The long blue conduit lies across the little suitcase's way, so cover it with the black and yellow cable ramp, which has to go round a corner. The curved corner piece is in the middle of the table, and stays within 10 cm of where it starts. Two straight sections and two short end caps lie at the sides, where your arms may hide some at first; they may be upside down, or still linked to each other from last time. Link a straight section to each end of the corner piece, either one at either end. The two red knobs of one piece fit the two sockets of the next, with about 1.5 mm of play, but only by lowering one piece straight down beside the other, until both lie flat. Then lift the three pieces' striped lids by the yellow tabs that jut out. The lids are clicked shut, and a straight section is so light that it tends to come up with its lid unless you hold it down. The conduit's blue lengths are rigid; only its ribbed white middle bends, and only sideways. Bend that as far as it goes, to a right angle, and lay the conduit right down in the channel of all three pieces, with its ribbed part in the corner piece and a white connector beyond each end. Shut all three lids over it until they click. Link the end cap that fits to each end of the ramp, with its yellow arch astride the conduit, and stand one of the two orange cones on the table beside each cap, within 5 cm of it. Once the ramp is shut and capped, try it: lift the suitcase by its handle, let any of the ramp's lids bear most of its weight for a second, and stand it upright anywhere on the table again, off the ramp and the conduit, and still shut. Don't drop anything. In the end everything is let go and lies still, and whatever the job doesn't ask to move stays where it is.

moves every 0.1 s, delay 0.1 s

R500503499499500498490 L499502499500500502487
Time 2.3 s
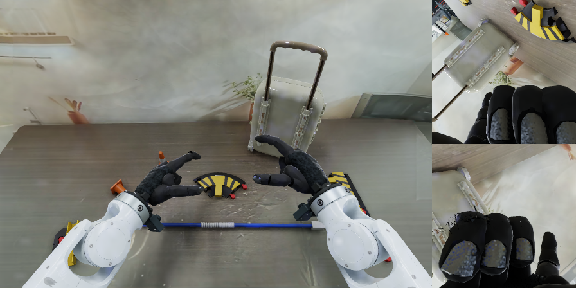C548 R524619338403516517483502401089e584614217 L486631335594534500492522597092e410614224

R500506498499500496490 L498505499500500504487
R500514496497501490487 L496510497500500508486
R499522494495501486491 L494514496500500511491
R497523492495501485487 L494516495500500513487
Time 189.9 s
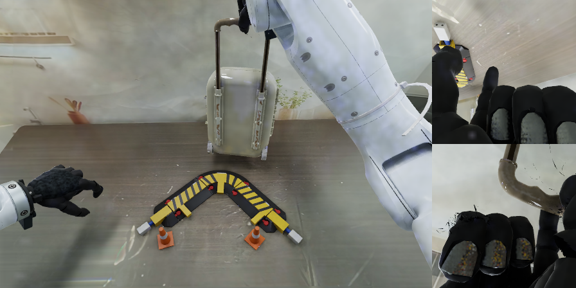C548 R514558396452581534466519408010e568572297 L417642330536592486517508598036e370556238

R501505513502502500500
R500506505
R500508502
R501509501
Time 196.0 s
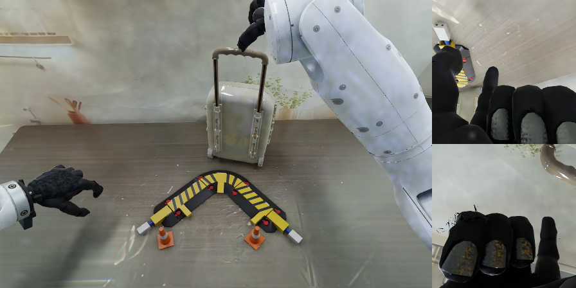C548 R523560376453581537463520409063e581579289 L417642330536592486517508598036e370556238

R515498481
R513500483
R511501486
R508500489
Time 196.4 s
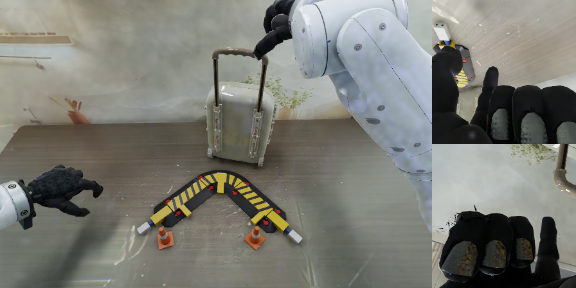C548 R529560369454581537464521409063e588580285 L417642330536592486517508598036e370556238

R507499491
R507499493e513496494
R504500496e511494496
R503499497
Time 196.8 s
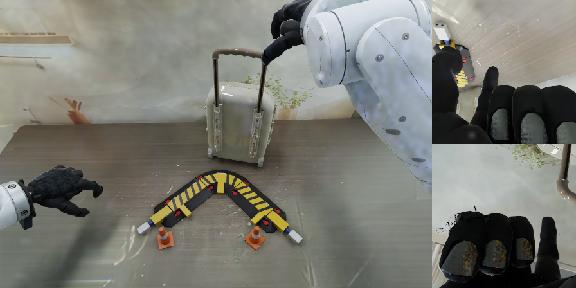C548 R532561366453580537463520409063e592580283 L417642330536592486517508598036e370556238

R502499495
R504499494
R505500494
R504499496
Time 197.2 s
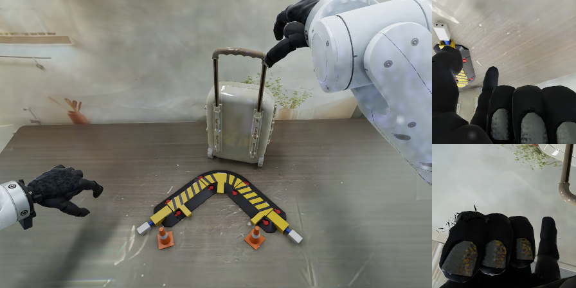C548 R533561364454581537464521409063e594579281 L417642330536592486517508598036e370556238

R502499498e506496498
Re505495499
hold
hold
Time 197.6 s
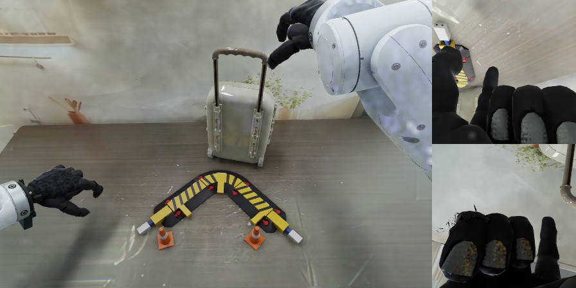C548 R533561363453581537464520409063e595579280 L417642330536592486517508598036e370556238

hold
hold
hold
hold
hold
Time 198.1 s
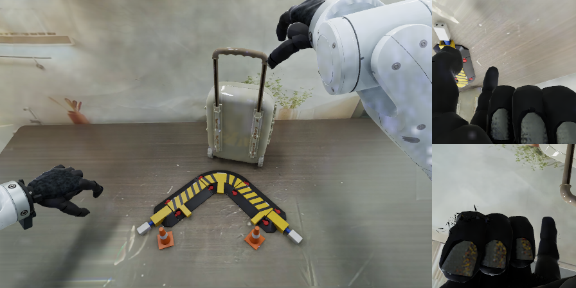C548 R533561363453580537464521409063e595579281 L417642330536592486517508598036e370556238

hold
hold
hold
hold
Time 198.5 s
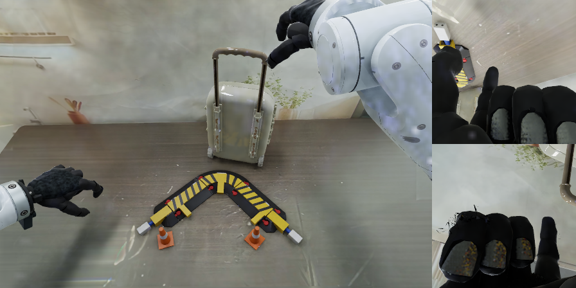C548 R533561363453580537464521409063e595579281 L417642330536592486517508598036e370556238

hold
hold
hold
hold
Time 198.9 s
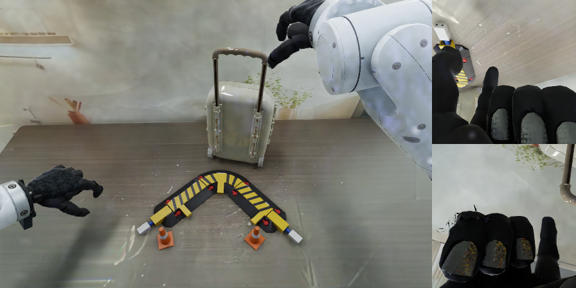C548 R533561363453580537464521409063e596579281 L417642330536592486517508598036e370556238

hold
hold
hold
hold
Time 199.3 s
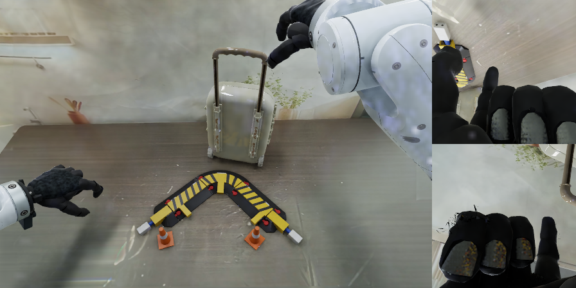C548 R533561363453580537464521409063e596579281 L417642330536592486517508598036e370556238

done
